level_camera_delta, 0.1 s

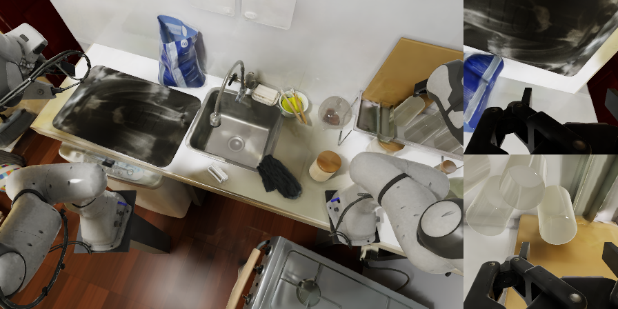R 665 754 547, 8 95 32, -97 0 24, 89. L -542 680 581, -1 88 47, -100 0 -2, 89. Camera 1070, 0 91 41, 100 0 0

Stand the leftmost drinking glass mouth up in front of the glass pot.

R501516505500500500500
